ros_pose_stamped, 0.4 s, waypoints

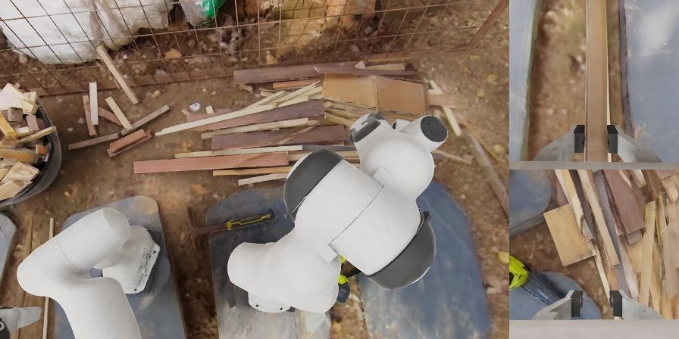R 372 -556 180, 0 -1 -100, 98 -17 0, 31. L -238 544 98, -3 -1 -100, 16 -99 0, 22. Camera 80 -170 1098, 22 3 -97, 12 -99 0
right_pose: {position: {x: 0.3724, y: -0.5560, z: 0.1800}, orientation: {x: 0.766, y: 0.643, z: -0.003, w: 0.001}}
right_gripper: {position: 0.0307}
left_pose: {position: {x: -0.2379, y: 0.5444, z: 0.0977}, orientation: {x: 0.997, y: 0.080, z: -0.013, w: 0.002}}
left_gripper: {position: 0.0224}

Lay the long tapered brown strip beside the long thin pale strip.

right_pose: {position: {x: 0.3724, y: -0.5561, z: 0.1799}, orientation: {x: 0.766, y: 0.643, z: -0.003, w: 0.001}}
right_gripper: {position: 0.0318}
left_pose: {position: {x: -0.2275, y: 0.5556, z: 0.0507}, orientation: {x: 0.992, y: 0.126, z: -0.003, w: -0.002}}
left_gripper: {position: 0.0000}
